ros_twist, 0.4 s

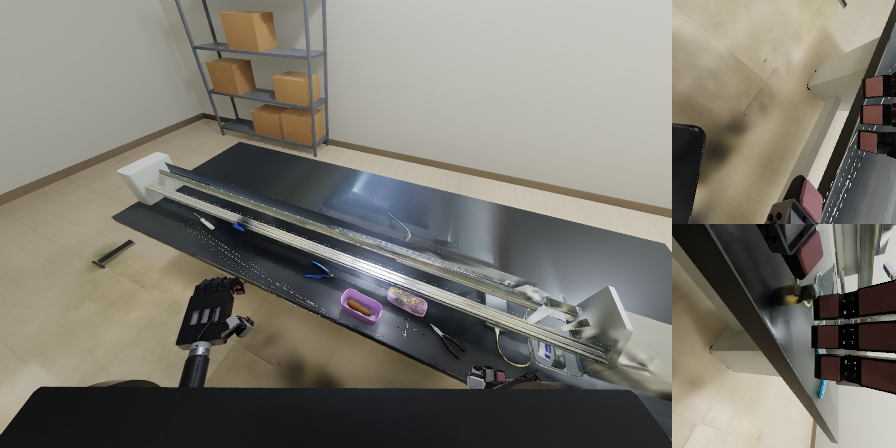R 263 -504 42, 93 -37 5, -37 -93 7, 40, tips -23 93 160, -32 133 161, -36 154 137, -34 173 111. L 426 307 80, 62 -68 -38, -61 -73 31, 90, tips -28 -96 160, 5 -190 194, 4 -213 168, 3 -230 137. Base. Camera 110 0 801, 71 0 -70, 0 -100 0

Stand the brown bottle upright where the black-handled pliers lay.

right_twist: {linear: {x: -0.044, y: 0.015, z: 0.006}, angular: {x: 0.00, y: 0.00, z: 0.00}}
right_gripper: {position: 0.040}
right_thumb: {thumb_x: 0.000, thumb_y: 0.000, thumb_z: 0.000}
right_index: {index_x: 0.000, index_y: 0.000, index_z: 0.000}
right_middle: {middle_x: 0.000, middle_y: 0.000, middle_z: 0.000}
right_ring: {ring_x: 0.000, ring_y: 0.000, ring_z: 0.000}
left_twist: {linear: {x: 0.000, y: 0.000, z: 0.000}, angular: {x: 0.00, y: 0.00, z: 0.00}}
left_gripper: {position: 0.090}
left_thumb: {thumb_x: 0.000, thumb_y: 0.000, thumb_z: 0.000}
left_index: {index_x: 0.000, index_y: 0.000, index_z: 0.000}
left_middle: {middle_x: 0.000, middle_y: 0.000, middle_z: 0.000}
left_ring: {ring_x: 0.000, ring_y: 0.000, ring_z: 0.000}
cmd_vel: {linear: {x: 0.000, y: 0.000}, angular: {z: 0.000}}
